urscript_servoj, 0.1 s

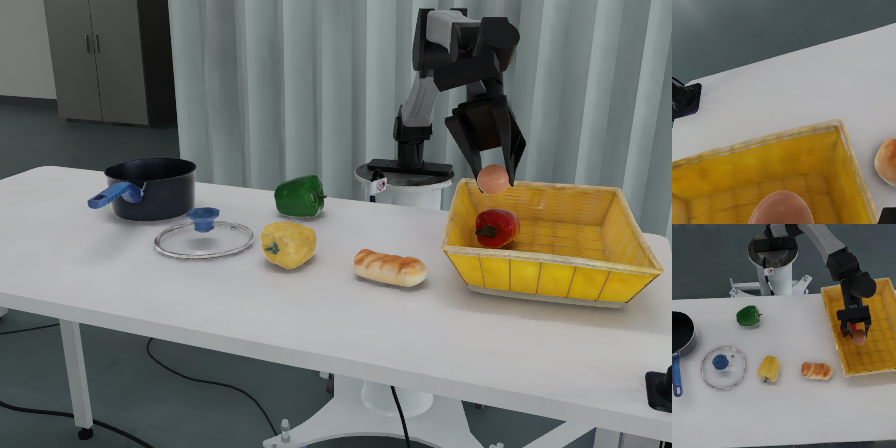R joints 23 137 134 -37 10 33, 579 241 150, 76 14 -63, -10 -94 -32, 41. Camera 1599 301 441, -90 -27 -34, -29 96 0
servoj([0.4022, 2.3954, 2.3382, -0.6387, 0.1710, 0.5764])
rq_move(114)

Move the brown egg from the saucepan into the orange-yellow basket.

servoj([0.4360, 2.5281, 2.4453, -0.6684, 0.1913, 0.5943])
rq_move(134)
